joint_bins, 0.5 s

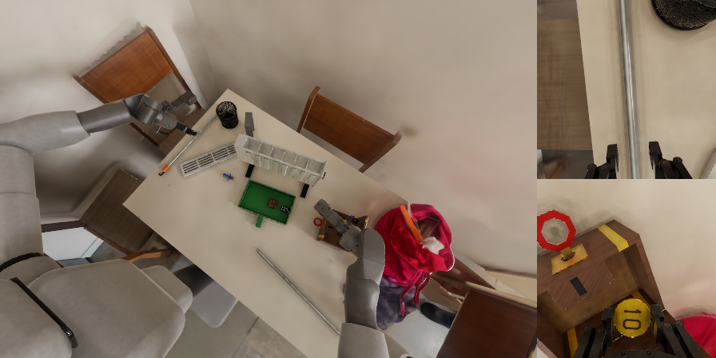R joints 101 52 -125 -76 23 23 44, 552 -369 100, 34 -3 -94, 94 -7 35, 35. L joints -88 59 107 -79 -122 48 28, 516 375 62, 31 -1 -95, -1 -100 0, 30. Camera 353 -161 871, 22 16 -96, 58 -81 0

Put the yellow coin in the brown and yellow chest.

120 125 128 132 130 126 121 97 128 128 128 128 128 128 128 105
